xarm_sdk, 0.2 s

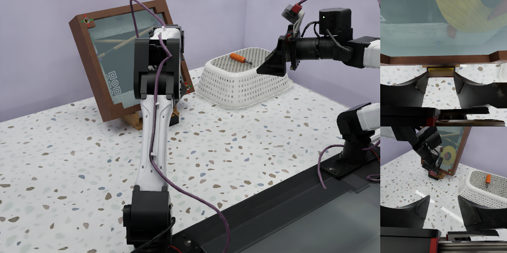R 260 -214 215, 84 52 -17, 53 -85 0, 80. L 456 1 61, 48 3 -88, 5 -100 -1, 67. Camera -515 570 654, 71 -49 -51, -57 -82 0
right.set_servo_cartesian([260.1, -213.8, 215.0, 179.6, -80.2, 32.4])
right.set_gripper_position(786)
left.set_servo_cartesian([455.6, 0.6, 61.2, -179.5, -28.5, 2.7])
left.set_gripper_position(662)

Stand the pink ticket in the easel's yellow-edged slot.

right.set_gripper_position(792)
left.set_servo_cartesian([457.3, 2.6, 63.6, -180.1, -28.3, 3.4])
left.set_gripper_position(825)
